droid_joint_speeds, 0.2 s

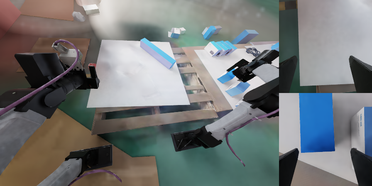R joints -48 132 112 -20 14 9, 377 -779 104, 31 -72 -62, -91 -42 3, 86. L joints -5 76 60 -21 2 2, 378 261 187, 79 -11 -60, -14 -99 0, 87. Camera 113 57 557, 39 -12 -91, -14 -99 7

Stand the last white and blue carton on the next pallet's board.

[0.04, -0.26, 0.04, -0.31, 0.03, 0.02, 0.01, 0.00, 0.00, 0.00, 0.00, 0.00, 0.00, 0.00]
